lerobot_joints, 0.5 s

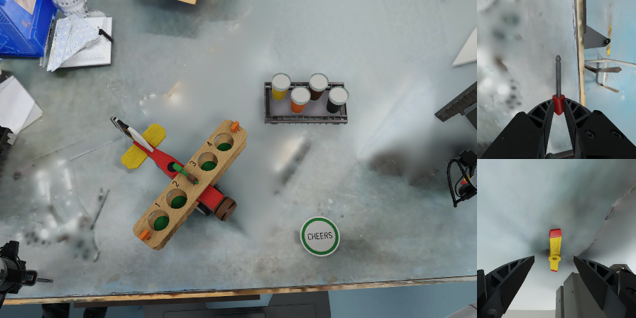R joints 31 -27 -87 -71 -20 -10 22, 415 -656 39, 31 -39 -87, 79 61 0, 69. L joints 94 31 -41 -110 -10 -4 -32, 199 528 41, 1 10 -99, -99 14 1, 20. Camera 120 6 1026, 34 -2 -94, -5 -100 0
{"right_j1.pos": 31.4, "right_j2.pos": -26.9, "right_j3.pos": -87.5, "right_j4.pos": -71.2, "right_j5.pos": -20.1, "right_j6.pos": -10.0, "right_j7.pos": 21.9, "right_grip.pos": 77, "left_j1.pos": 93.9, "left_j2.pos": 30.8, "left_j3.pos": -40.6, "left_j4.pos": -109.9, "left_j5.pos": -9.5, "left_j6.pos": -4.1, "left_j7.pos": -32.3, "left_grip.pos": 22}

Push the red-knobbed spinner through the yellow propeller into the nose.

{"right_j1.pos": 25.1, "right_j2.pos": -28.5, "right_j3.pos": -84.3, "right_j4.pos": -67.4, "right_j5.pos": -18.3, "right_j6.pos": -10.0, "right_j7.pos": 20.0, "right_grip.pos": 52, "left_j1.pos": 93.9, "left_j2.pos": 30.8, "left_j3.pos": -40.6, "left_j4.pos": -109.9, "left_j5.pos": -9.5, "left_j6.pos": -4.1, "left_j7.pos": -32.3, "left_grip.pos": 0}
